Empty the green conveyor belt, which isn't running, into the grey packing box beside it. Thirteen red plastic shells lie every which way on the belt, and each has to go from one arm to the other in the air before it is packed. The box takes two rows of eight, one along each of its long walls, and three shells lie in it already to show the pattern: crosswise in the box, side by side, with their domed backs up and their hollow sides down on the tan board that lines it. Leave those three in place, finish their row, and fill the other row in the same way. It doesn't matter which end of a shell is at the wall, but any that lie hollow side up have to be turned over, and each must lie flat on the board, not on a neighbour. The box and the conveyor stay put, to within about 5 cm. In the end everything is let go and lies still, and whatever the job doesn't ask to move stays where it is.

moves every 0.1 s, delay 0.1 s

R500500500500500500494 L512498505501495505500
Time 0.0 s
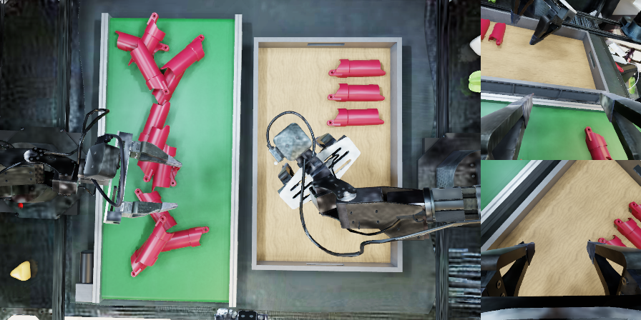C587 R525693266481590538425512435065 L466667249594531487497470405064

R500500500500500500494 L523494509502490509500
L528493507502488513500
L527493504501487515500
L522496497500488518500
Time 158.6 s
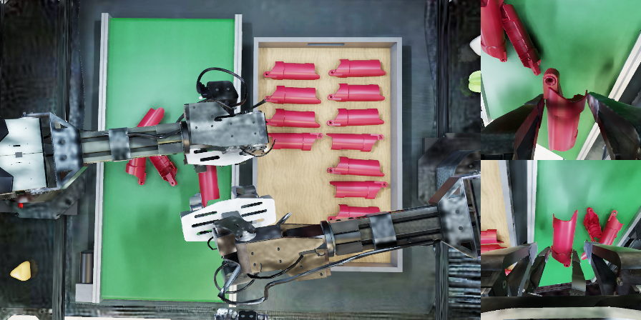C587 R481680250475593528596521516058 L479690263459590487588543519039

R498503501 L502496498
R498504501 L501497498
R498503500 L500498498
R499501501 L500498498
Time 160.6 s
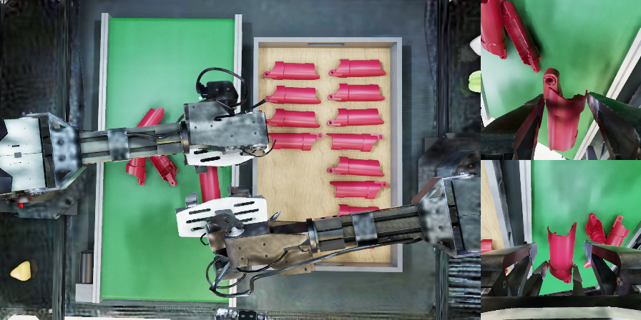C587 R478689250477593527597520513058 L480689263459590487588542519039

R500521501
R499509500500501500500
R498502501
hold
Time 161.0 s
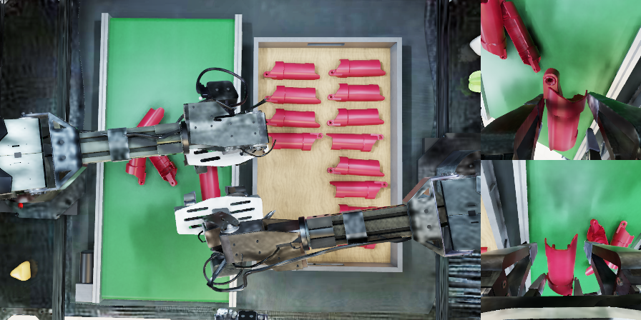C587 R477693250477594527597520512058 L480689263460590487588542519039

hold
hold
hold
hold
hold
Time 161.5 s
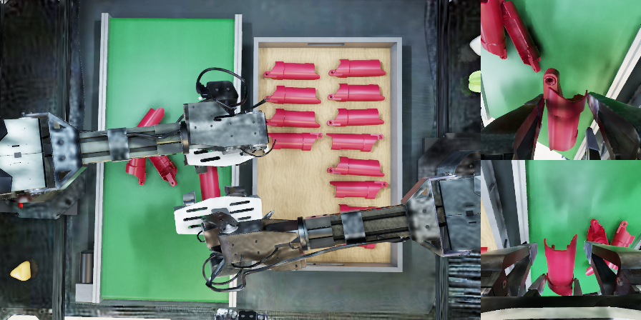C587 R477694250478594527597520512058 L480689263460590487588542519039

R500500500500500501460
R500500500500500501460
R500500500500500501460
R501500501500500500463
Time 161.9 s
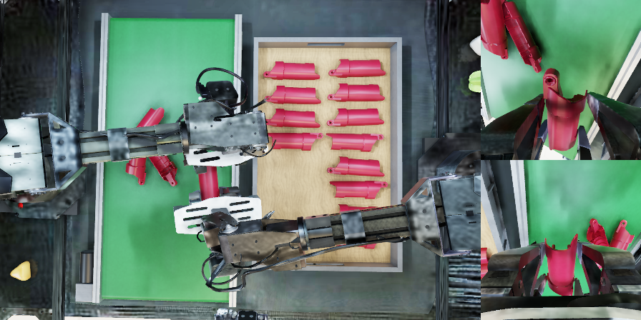C587 R477694250477594527597520511037 L479689263459590487588543519039

R501500499500499500463
R501500499500499500463
L501500501500499500526
L501501500500499500526
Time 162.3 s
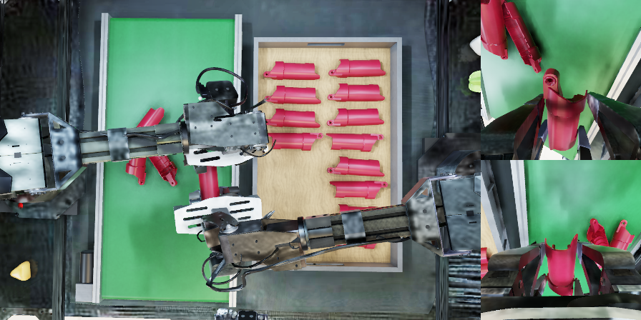C587 R477694251477594527597520511037 L479689263459590487588543520040

R499505489499500500490 L503495504500500500522
R497510479499502501490 L504490507
R507511476496509500490 L504481508
R519511475494514498490 L502477510501502500500
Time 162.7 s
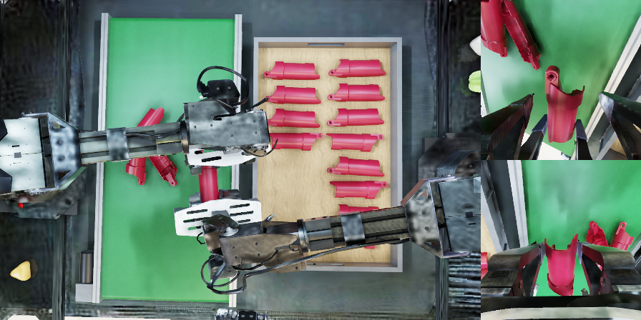C587 R477695248477594526597522508037 L481686263461591487589541520064

R526509479493519496490 L490482506502504499500
R528504483494521497490 L479487499503506499500
R527499484494521498490 L472491494505508498500
R527499485494521497490 L470495491505509498500
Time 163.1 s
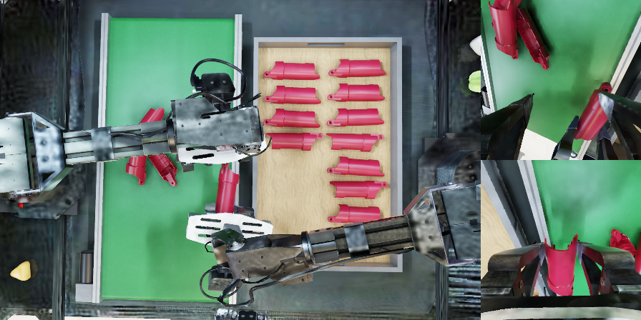C587 R486699242486596523597519483037 L478679264462592491591539517064

R525499492495521497490 L470500490505510497500
R523499498496522497490 L470502493504509497500
R522499503496522497490 L471504496504508498500
R521499505496522496490 L472505497504508498500
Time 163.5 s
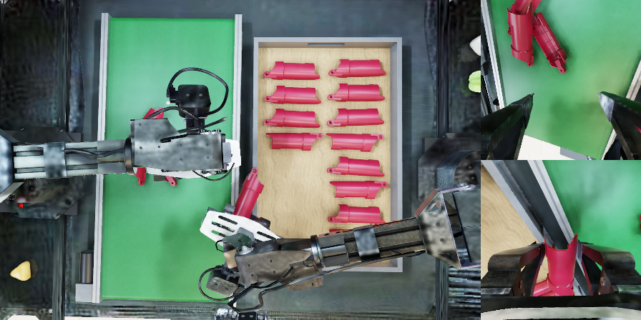C587 R495700239494598520589514457037 L468677261467595499594533510064

R519499509497522496490 L474506498504508499500
R518499514497523496490 L476507499503507499500
R516499516497523496490 L478508500503507499500
R516499517497522496490 L478509500503506499500
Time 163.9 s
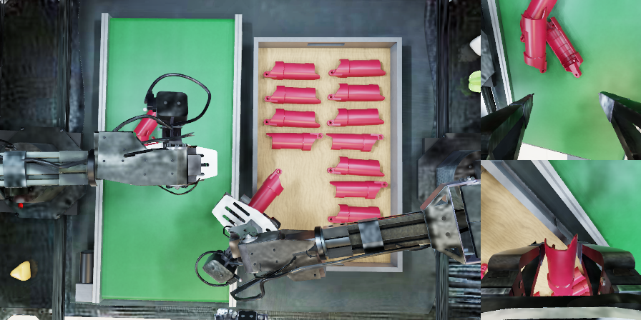C587 R502701241504599517574509434037 L460677260472596505596528504064

R515498520498522496490 L479509500503507500500
R515498521498522496490 L480509500503507500500
R514498522498522496490 L482510500503506500500
R514497522498522496490 L482510500502506500500
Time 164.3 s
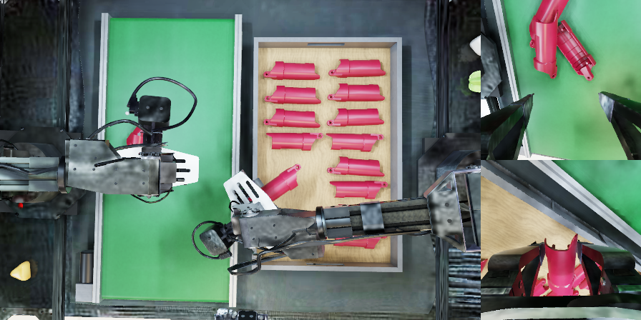C587 R508701247512599512554504416037 L454678259476597510597524499064

R514498523498523496490 L484510501502505501500
R514497522498522496490 L486510501502505502500
R515497521498522495490 L488510501502504502500
R515496521498522495490 L489510501502504502500
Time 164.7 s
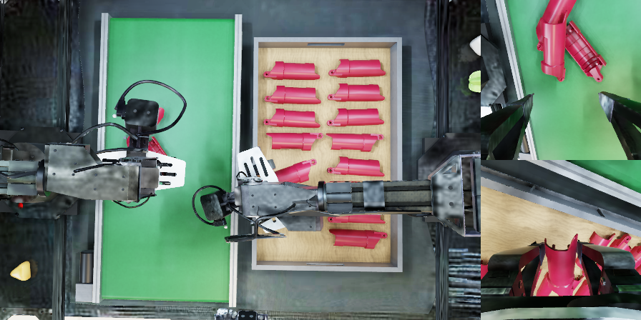C587 R513701254519598506529500404037 L449679259479597512598521495064

R514503519498521495490 L490509501502504502500
R514509517498520494490 L491509502502504503500
R511520513499514495490 L493508501501503503500
R507527507499508496490 L494508502501503503500
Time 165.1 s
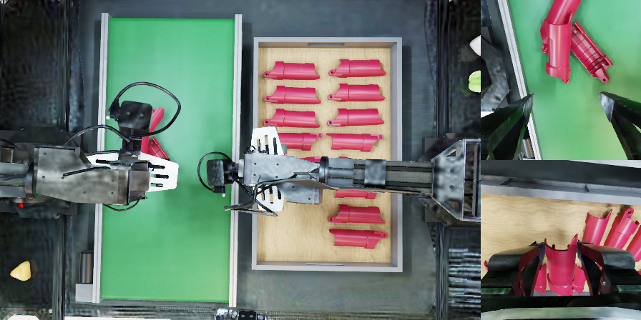C587 R518702260524597499505497400037 L447680259481597514598520493064

R505531504500505497490 L495508501501503503500
R503527501500503498490 L495508501501502503500
R501523501 L495507501501502503500
R501520501 L497507501501502503500
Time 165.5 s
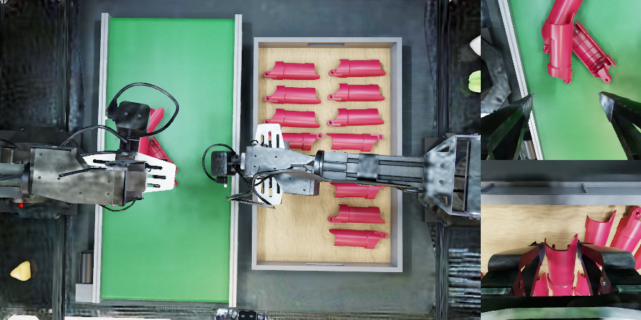C587 R519710261525597497499497400037 L446680259482597514598520492064

R501517501 L496507501501502504500
R502515501 L497507502501502504500
R501513501 L496507502501502504500
R498512501 L497506501501502503500
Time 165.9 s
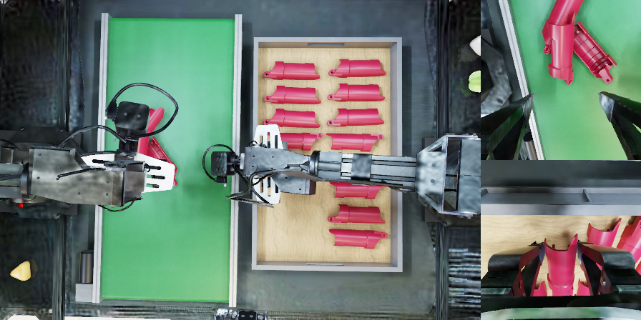C587 R518714261525597497499497400037 L445681259481597515598520491064

R496510501 L498505500
R495508501 L498504500
R495505502 L499504500
R496504501 L499502500
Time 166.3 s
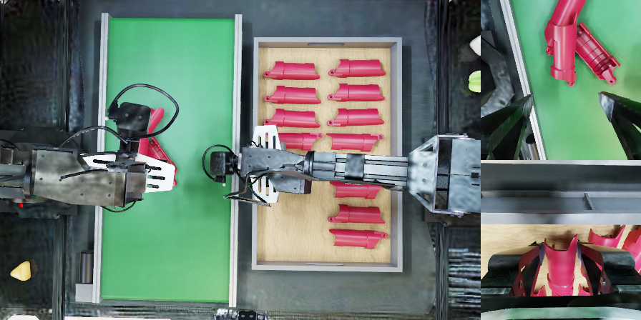C587 R518717261526596497499497400037 L445682259480597516597522490064

R497502502
R497502501
R498502501
R497502502
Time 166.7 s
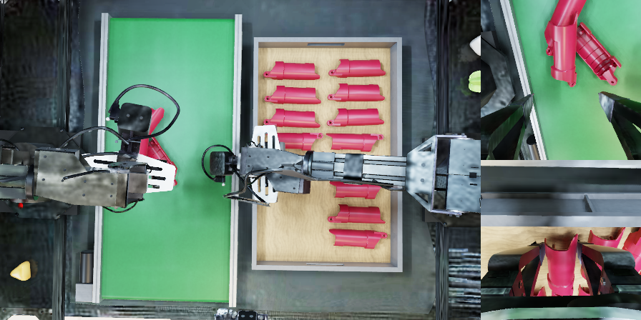C587 R518717261526596497499497400037 L445682259479597516597522489064

R498501502
hold
hold
hold
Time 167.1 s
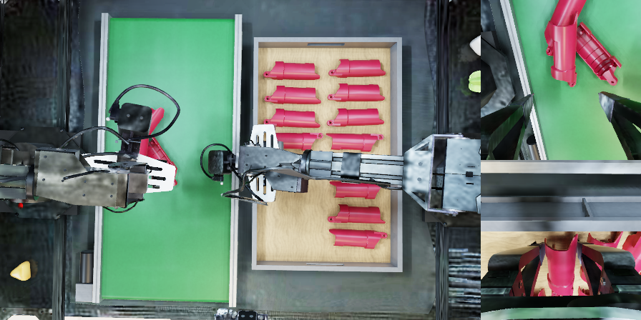C587 R517717261526596497499497400037 L445682259479597516597522489064

hold
R500500500500500501514
R500500500500500501507
R500498500500500501505
R502497500
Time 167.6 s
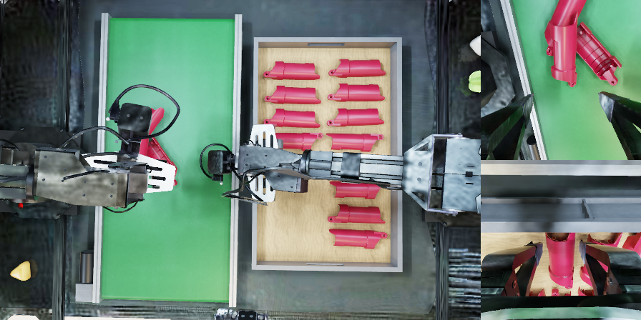C587 R517717261526597497499497400045 L445682259479596516597523489064

R501483500
R499469500500500502500
R498456498501495503515
R496452496502491505515
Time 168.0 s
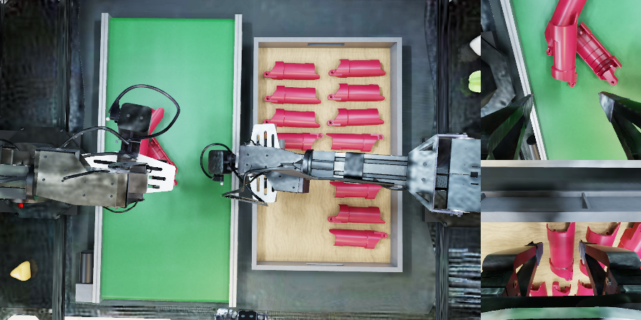C587 R517713261527596497499497400046 L445682259479596516597523489064

R497460495502490504509
R496469493503485504500 L506509508502497506488
R496475493504481505500 L511518515504494512488
R497481493504478505500 L512525521505493517493
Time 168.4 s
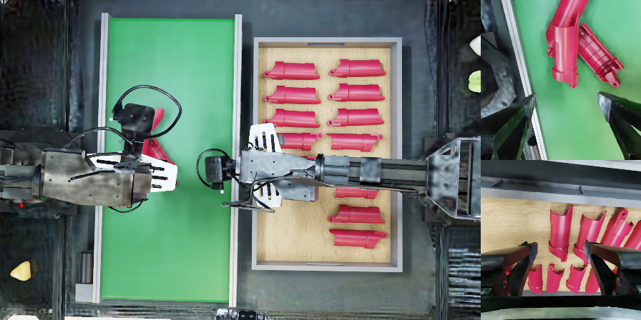C587 R517701261524597502511500401058 L445685260474595517596528490056

R499486493505478504500 L510528524506492518500
R500491494505480502500 L500531522505493516500
R500492494504481502500 L492532519504495512500
R500494495503485502500 L492523513503496507500
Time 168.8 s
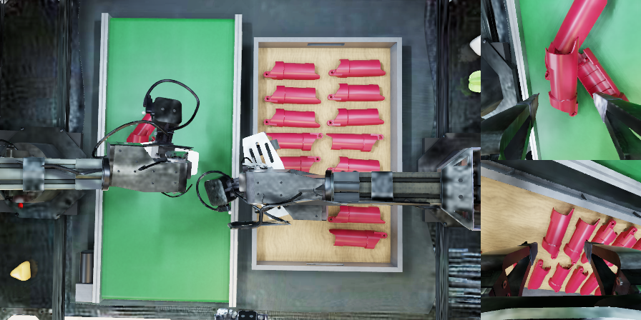C587 R515697261519597512534505406058 L446696266454586521588548497053

R499493495504485502500 L489518510502497503500
R498491494504483503500 L489516508
R497490493505480503500 L489514507
R497490493505480503500 L489512506
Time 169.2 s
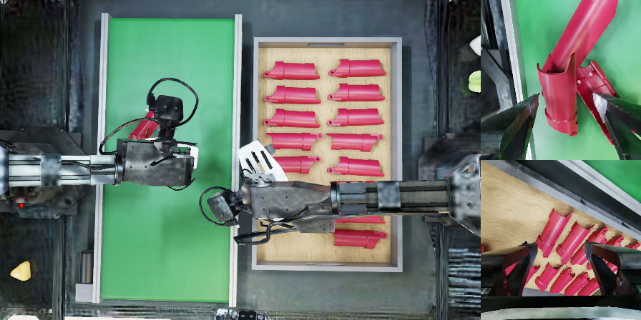C587 R513695260514597519550510414058 L444702269451585522586550498052

R497490492505481502500 L489510505
R497490493505481502500 L489508503500498502500
R497490493505481502500 L490508503500498503500
R497489493505482502500 L489508503500498503500
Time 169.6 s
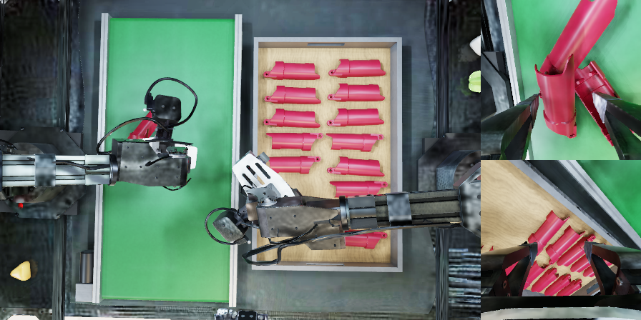C587 R511693259507596526567515427058 L444702269454586522588548498052

R497489493505483502500 L490508503500498504500
R497490493505483501500 L490508503500498504500
R496489493505483501500 L490508503500498504500
R496489492505483502500 L490508503500498504500
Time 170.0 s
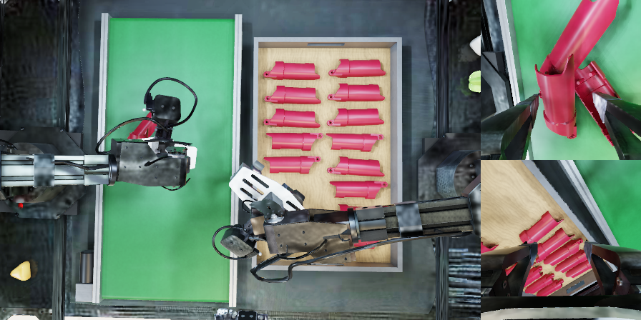C587 R509689258500595532579520442058 L444702269454586522588548498052

R492487491505484503500 L490508503500497504460
R489486491505484503500 L490508503500497504460
R488489491505485501500 L492506503500497503461
R486489491505485501500 L494504503500497501466
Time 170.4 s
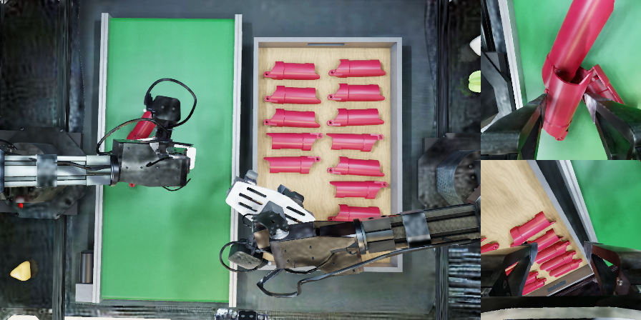C587 R505686256493593537588523458058 L443703269452585523587550498035

R483491491505486501500 L494504503500497501466
R481492491505486501500 L494503503500497502466
R476492492505487501500 L498489503500497500490
R472491493505488501500 L504475503500497497490
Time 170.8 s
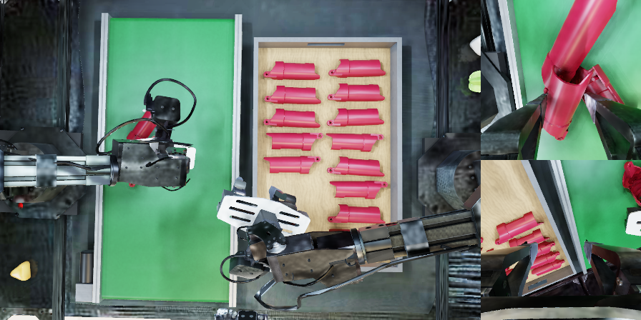C587 R499682254487591540593526473058 L443703269452585523587550498035

R480494494503492501500 L504478503500497497490
R481495496503493501500 L517476502498497495490
R479495496503493500500 L528475500496497495490
R478496496503494500500 L531475501496496495490
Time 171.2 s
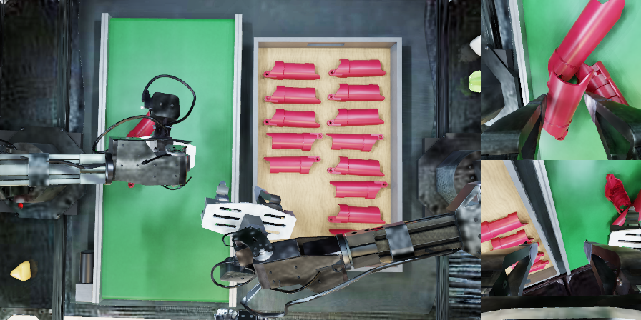C587 R492680254482589542595527482058 L445697269453586521587549499035

R481498498503495500500 L535481500495496495490
R482498500502495501500 L540486500494497494490
R483498501502495500500 L543489500493497493490
R486499507502495500500 L544491500493497493490
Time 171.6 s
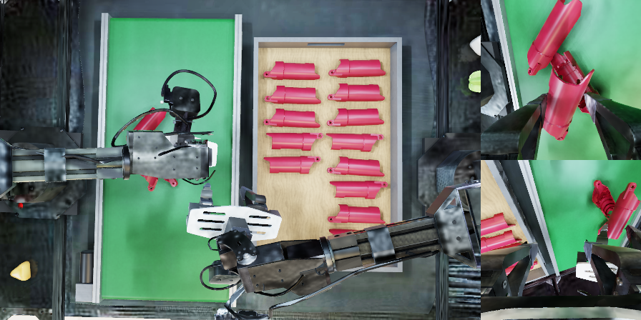C587 R485680253480588543595527488058 L457692268456589514590544498035

R489500512502497501500 L542491500493497493490
R492501514 L538492501494497493490
R494501510 L527493502496497495490
R496501507 L523492503497498495490
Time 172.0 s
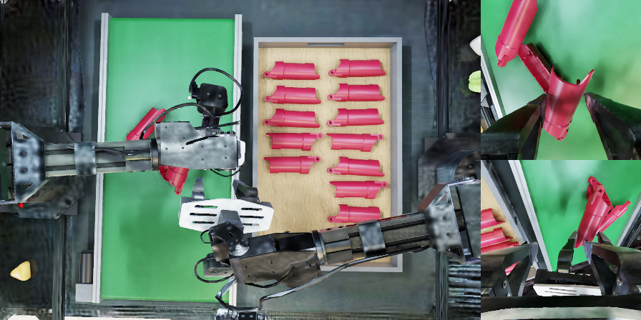C587 R482680257479587544596528491058 L470691266461592506592539496035

R497500505 L521491503497498495490
R497500506 L520492504497498495490
R498501506 L517491505497498495490
R499501504 L514492504498498495490
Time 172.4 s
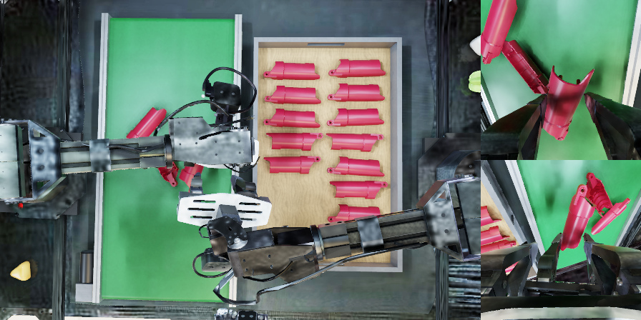C587 R481680259478587544595528491058 L477690266464593503593536495035

R500501503 L513492504498498495490
R500502502 L513492504499498495490
R501502504 L512492504498498496490
R501502504 L512492504498499496490
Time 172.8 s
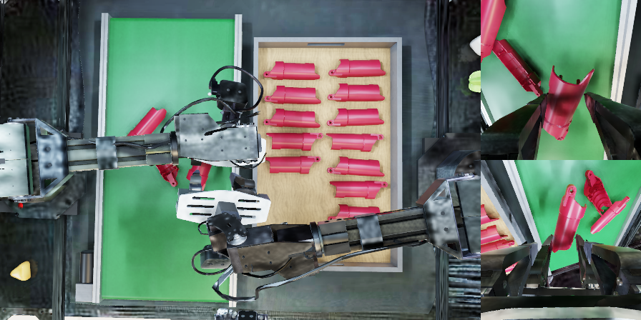C587 R481680260478587544595529491058 L480690266466594501594534495035

R501502503 L510492504499499496490
R501501502 L506492505499498497490
L504492504500498497490
R502501501 L504492505500498497490
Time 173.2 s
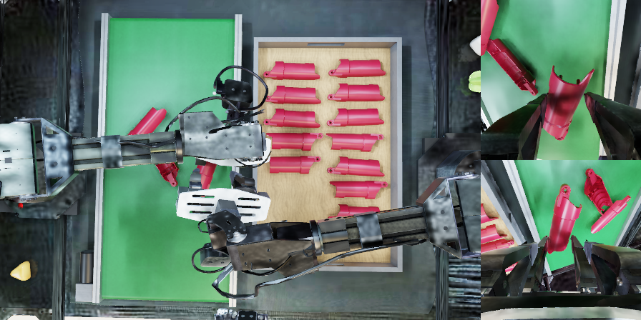C587 R481681260478587544595529491058 L482690266467594500594533494035

L503493505500498497490
L503492504500499497490
R500497501 L503493504
R500498501 L503493502
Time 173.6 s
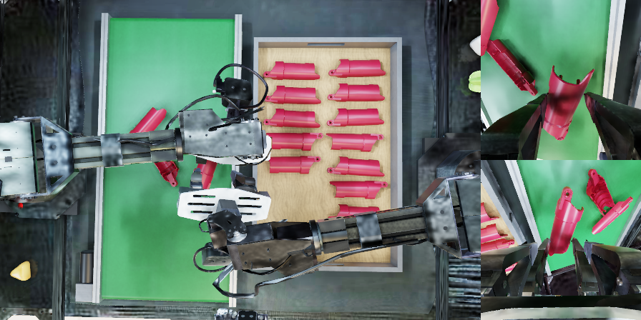C587 R481682260479587544596528492058 L482689267468595499595532495035

R500497500 L501495501
R500498500 L500497500
R500497501 L500497500
R500498499
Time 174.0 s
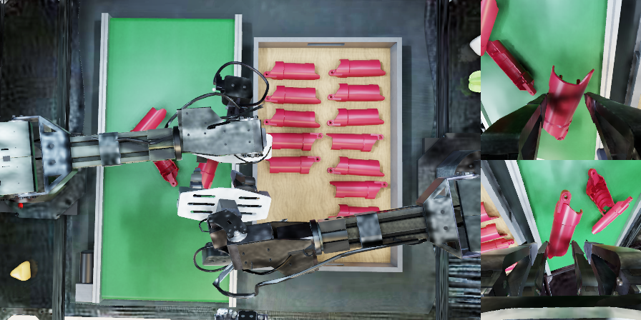C587 R481681261478587544596528492058 L483688267469595499595531495035

hold
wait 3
R491504500497505497500
R483509501495512495500
R481519502493515492500
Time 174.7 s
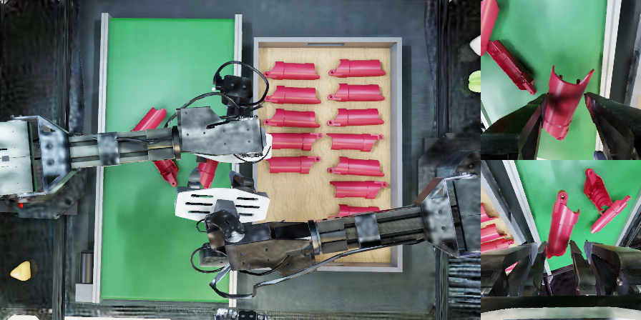C587 R480681260480588544596527489058 L483688267469595499595531495035

R484525502493516491500
R488529501494513493500
R492531500495510495500
R495530500497505496500
